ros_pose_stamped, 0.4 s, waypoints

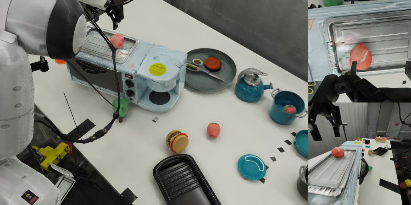R 562 370 297, 0 5 -100, -26 96 5, 77. Camera 29 -393 982, 45 44 -78, 70 -72 0
pose: {position: {x: 0.5621, y: 0.3699, z: 0.2970}, orientation: {x: -0.133, y: 0.991, z: 0.024, w: 0.003}}
gripper: {position: 0.0775}

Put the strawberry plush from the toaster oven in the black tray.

pose: {position: {x: 0.5822, y: 0.3455, z: 0.2822}, orientation: {x: -0.126, y: 0.992, z: -0.001, w: -0.002}}
